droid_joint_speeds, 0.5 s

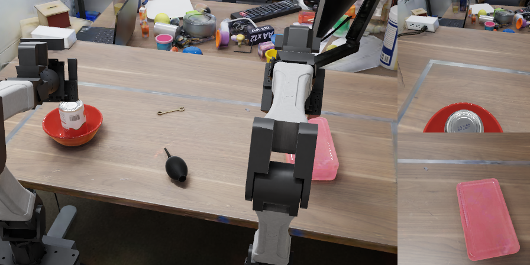R joints 1 73 72 -42 1 -1, 336 -246 222, 72 0 -69, 2 -100 2, 73. L joints 11 66 43 0 0 0, 361 318 182, 90 17 -40, 19 -98 1, 73. Camera -643 -268 896, 78 18 -60, 23 -97 0

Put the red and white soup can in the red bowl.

[0.00, 0.00, 0.00, 0.00, 0.00, 0.00, 0.00, -0.01, 0.00, 0.00, 0.00, -0.03, -0.01, 0.01]
